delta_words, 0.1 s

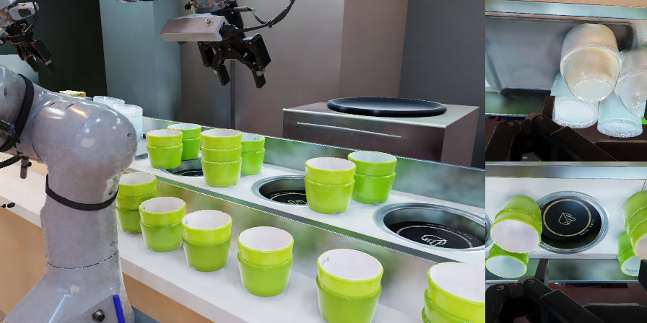R 1 68 837, 29 88 37, -78 0 63, 89. L -639 66 1339, 30 88 37, -80 2 60, 89. Camera 345, 0 27 96, 100 0 0

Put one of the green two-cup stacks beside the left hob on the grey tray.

L right 5 down 2 near 2 tipaway 0 close 40
